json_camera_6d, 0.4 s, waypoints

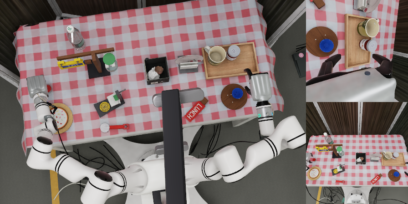R 400 -98 1633, -27 -33 90, -13 -92 -38, 68, tips 3 58 131, 4 143 138, -8 89 82, -26 88 79, -46 93 78. L -510 -65 1792, -1 15 99, -30 -94 15, 62, tips -3 55 133, -3 135 141, 9 85 83, 27 86 78, 45 93 75. Camera 1814, 0 -17 -99
{"right": {"position": [0.400, -0.098, 1.633], "rotation": [-0.953, 0.223, -0.206, -0.133, -0.917, -0.375], "gripper": 0.068, "thumb": [0.003, 0.058, 0.131], "index": [0.004, 0.143, 0.138], "middle": [-0.008, 0.089, 0.082], "ring": [-0.026, 0.088, 0.079], "little": [-0.046, 0.093, 0.078]}, "left": {"position": [-0.510, -0.065, 1.792], "rotation": [-0.954, 0.296, -0.053, -0.300, -0.943, 0.145], "gripper": 0.062, "thumb": [-0.003, 0.055, 0.133], "index": [-0.003, 0.135, 0.141], "middle": [0.009, 0.085, 0.083], "ring": [0.027, 0.086, 0.078], "little": [0.045, 0.093, 0.075]}}

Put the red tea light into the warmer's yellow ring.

{"right": {"position": [0.405, -0.094, 1.630], "rotation": [-0.953, 0.233, -0.195, -0.145, -0.913, -0.381], "gripper": 0.075, "thumb": [0.003, 0.059, 0.131], "index": [0.004, 0.142, 0.138], "middle": [-0.008, 0.089, 0.082], "ring": [-0.026, 0.088, 0.079], "little": [-0.046, 0.093, 0.078]}, "left": {"position": [-0.509, -0.067, 1.798], "rotation": [-0.952, 0.302, -0.056, -0.307, -0.939, 0.155], "gripper": 0.060, "thumb": [-0.003, 0.055, 0.133], "index": [-0.003, 0.135, 0.141], "middle": [0.009, 0.085, 0.083], "ring": [0.027, 0.086, 0.078], "little": [0.045, 0.093, 0.075]}}
